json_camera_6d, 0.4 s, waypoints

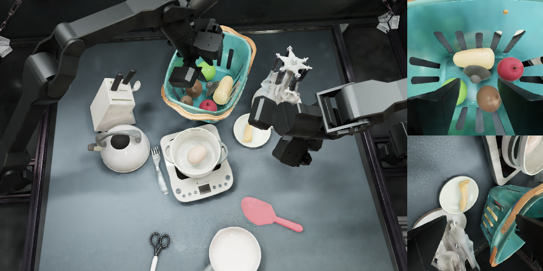R 148 -24 764, -45 -1 90, -85 -32 -43, 85. L 6 -165 843, 43 45 78, -34 88 -32, 46. Camera 823, -1 -39 -92
{"right": {"position": [0.148, -0.024, 0.764], "rotation": [-0.296, 0.946, -0.133, -0.845, -0.324, -0.425], "gripper": 0.085}, "left": {"position": [0.006, -0.165, 0.843], "rotation": [0.838, 0.127, -0.530, -0.337, 0.884, -0.322], "gripper": 0.046}}

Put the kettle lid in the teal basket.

{"right": {"position": [0.147, -0.025, 0.764], "rotation": [-0.293, 0.948, -0.122, -0.849, -0.317, -0.424], "gripper": 0.086}, "left": {"position": [-0.002, -0.170, 0.818], "rotation": [0.825, 0.129, -0.550, -0.337, 0.894, -0.295], "gripper": 0.086}}
